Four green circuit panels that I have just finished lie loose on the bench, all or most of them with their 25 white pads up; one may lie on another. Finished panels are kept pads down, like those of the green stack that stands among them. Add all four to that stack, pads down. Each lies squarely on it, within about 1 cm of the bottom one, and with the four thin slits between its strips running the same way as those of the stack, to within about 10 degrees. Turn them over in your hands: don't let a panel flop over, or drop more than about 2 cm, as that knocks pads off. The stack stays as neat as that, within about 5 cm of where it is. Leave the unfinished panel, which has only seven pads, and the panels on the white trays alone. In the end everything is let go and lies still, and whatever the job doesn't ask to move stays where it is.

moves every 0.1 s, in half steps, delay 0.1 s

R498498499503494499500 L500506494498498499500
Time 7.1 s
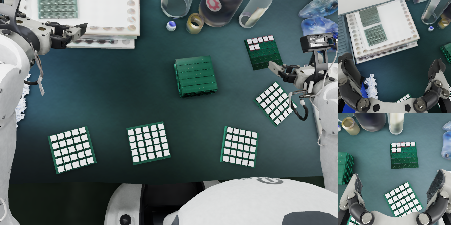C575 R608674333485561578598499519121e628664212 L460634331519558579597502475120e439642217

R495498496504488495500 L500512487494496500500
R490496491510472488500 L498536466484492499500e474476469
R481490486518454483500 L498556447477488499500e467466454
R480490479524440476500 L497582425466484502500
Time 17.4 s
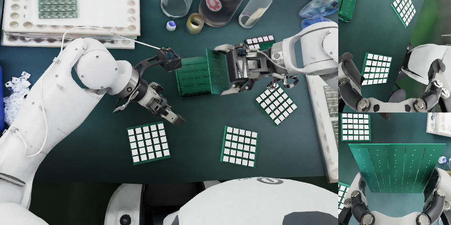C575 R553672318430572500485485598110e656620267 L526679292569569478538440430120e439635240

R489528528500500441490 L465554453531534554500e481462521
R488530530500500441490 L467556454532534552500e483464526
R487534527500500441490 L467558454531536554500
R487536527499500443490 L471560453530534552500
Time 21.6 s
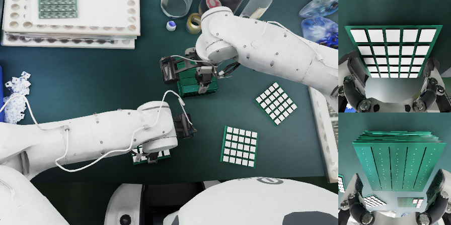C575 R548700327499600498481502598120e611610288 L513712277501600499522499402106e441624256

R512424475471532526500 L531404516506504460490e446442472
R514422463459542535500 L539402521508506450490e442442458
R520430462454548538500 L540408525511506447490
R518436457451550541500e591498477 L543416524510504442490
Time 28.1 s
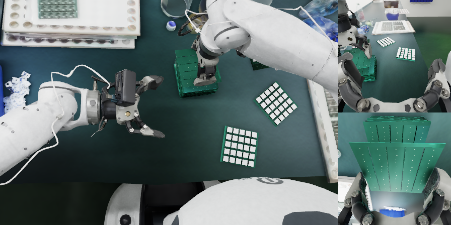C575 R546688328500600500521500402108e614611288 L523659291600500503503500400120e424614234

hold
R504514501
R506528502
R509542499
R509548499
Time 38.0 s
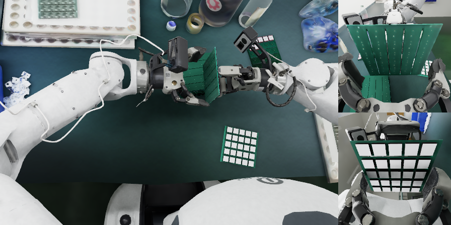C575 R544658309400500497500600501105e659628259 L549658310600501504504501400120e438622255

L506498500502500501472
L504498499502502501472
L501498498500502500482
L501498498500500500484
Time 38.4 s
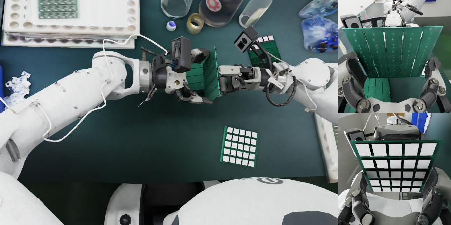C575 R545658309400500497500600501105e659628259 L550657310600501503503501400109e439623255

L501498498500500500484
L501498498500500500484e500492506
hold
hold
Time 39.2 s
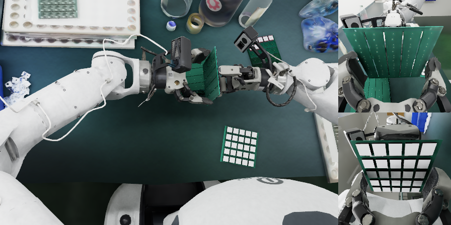C575 R545658309400500497500600501106e659628259 L550657310600501503503501400109e439622256

R511502499501500498513 L492502499
R520504498 L482504503499500502490
R542516488511490487500 L472510508499498516490
R557524478520482477500 L466514514497496528490
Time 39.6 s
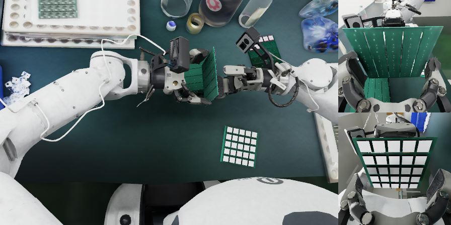C575 R547659308400502495502600502119e660627259 L548658310600503503503501400109e438620255

R567534475530474465500 L474516517497496543490
R566544464537466457500 L481522519496496553490
R561546459541462452500 L491518522495498555490
R558548458542462453500 L496520526494498557490
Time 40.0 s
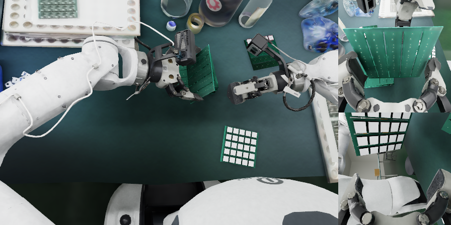C575 R559667301408531478524593527120e664621258 L543663313593535505507498400109e435612256

R554548456542460453500e512478495 L502522526496498560490
R550550455541460452500e509484497 L507520525496498560490
R544548455542460455500 L510522526496498560490
R544550453542458453500 L510526528496496560490
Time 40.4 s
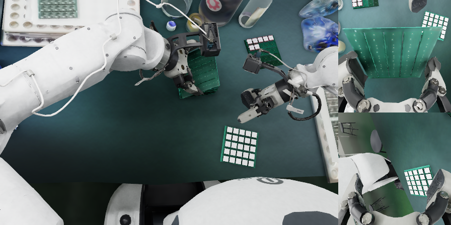C575 R570679292433568470541567562120e666616258 L543669318570571505511496401109e441604266

R543554451541458452500 L510530528496496560490e587482568
R539554451541458452500 L512530529496496560490e605488565
R535558448540458454500 L516532528494496557490
R532560447537458455500 L516536530494496557490
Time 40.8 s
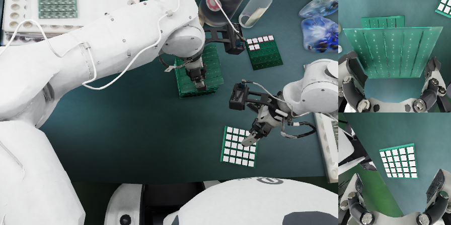C575 R580691283471594481536529589120e666614260 L545675323533594502515497401109e459601279

R527558454531466464500 L510540526497496549490
R519556460524472472500 L510540522498496539490
R513542473512484481500 L504532514499498523490
R504530480503492490500e483498520 L501526509499498510490
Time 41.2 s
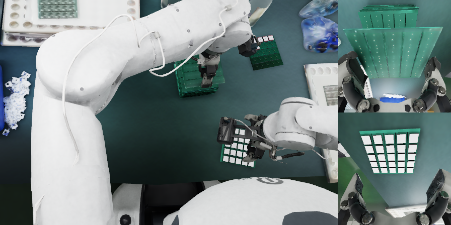C575 R586702276498600499520502598120e661617264 L548682327503600500517500401109e481599286

R501514496e491490514 L494516504e516490503
R503504503 L496506501e510486503
L494498506
L497500503
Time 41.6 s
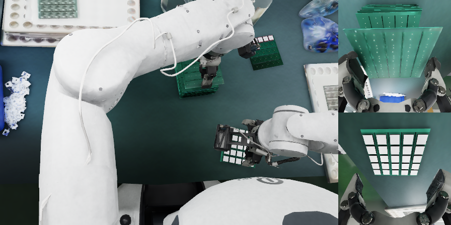C575 R586705275500600500517500599120e659617266 L547685327500600499518499402109e485599286

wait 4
R500512500 L501514503
R499524497 L503528505
R497538495 L503542503
R497542495 L505550504
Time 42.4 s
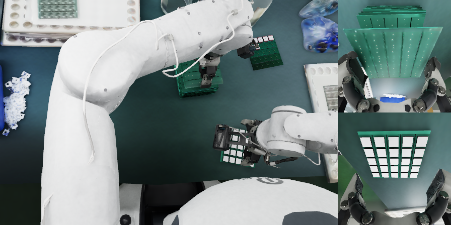C575 R586708275500600500518500598120e658618267 L548688329500600500518500402109e486600286

R499540496e486506510 L504548501
R499534496e488502511 L501542498
R501522498 L498528499e513504498
R502512501 L499516497e511498499
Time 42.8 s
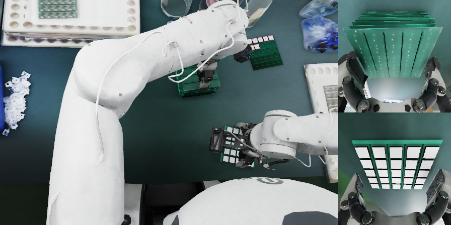C575 R585715274500600500518500598120e656619268 L548697329500600500518500402109e490605285

R500506500500498500472 L497504501501500503514
R500504500500498500472 L499502502499500502513
R500502500500500500482 L499500502500500500511
R502502501500500500487
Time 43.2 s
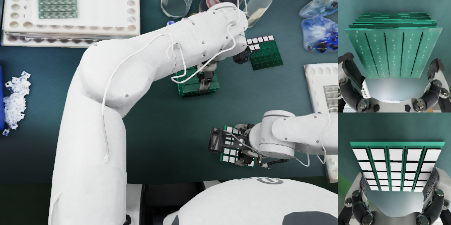C575 R585716275500600500517500599107e656620268 L549698329500600500518500402119e491604285

R503502499500500500487
R503502499500500500487
hold
R502492501 L500492500
R500482500 L501484498
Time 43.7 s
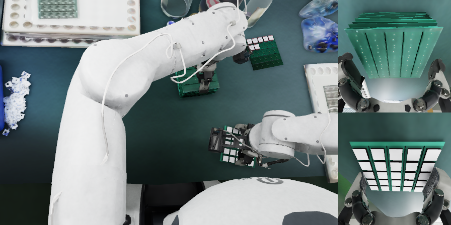C575 R585716275500600500517500599107e656619268 L548698329500600500518500402120e490604285

R496450507495506509490 L501462496503502490500
R489424515490510518490 L500444494504504480500
R482408536484520531490 L500432487509508465500
R476404543476526541490 L502430482510510455500
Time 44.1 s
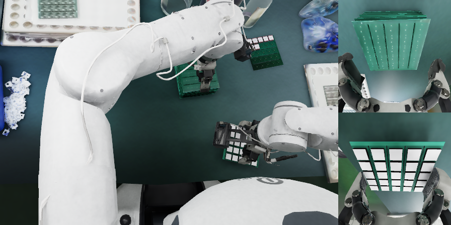C575 R583705275491599492522509597107e661615265 L549690328510599502516501401120e481600285

R475408557474532548490 L498434472513512447500
R477418560471534550490 L501440471514512444500
R477426560469536551490 L499450464513514441500e382530437
R474428561467538550490 L499456464513514441500e398542432
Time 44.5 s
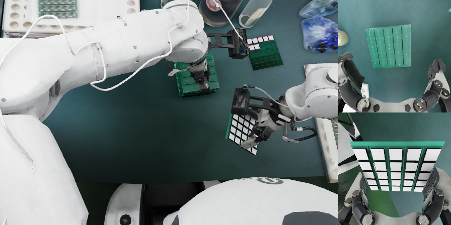C575 R577687283455586477532540586107e668610258 L549677324547588510509506401120e456598278

R475436559467538550490 L499460464511512440500
R473440557466536552490 L503460465511512439500
R474444555464536554490 L500466466511512439500
R472446556464536554490e492538493 L501470465511512440500
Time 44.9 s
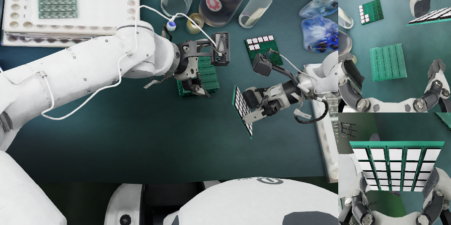C575 R570673295420555475530572563106e669612255 L550667318581557511503515401120e440606266

R468450553464534554490e487544496 L504474468511512440500
R467452550464534554490 L507474471511512440500e501562471
R470464543469530545490 L512484476510508451500e514560481
R470470535475524538490 L516488482507506458500
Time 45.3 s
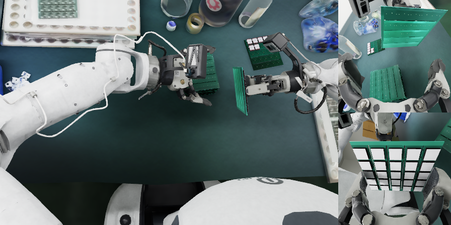C575 R564662306402516489511593536106e667619255 L552660311598517506501524403120e438615259

R477482518484514522490 L518492489504504474500
R485492508493506510490 L518500497502502488500
R492494504 L511498499
R497496501 L504500501
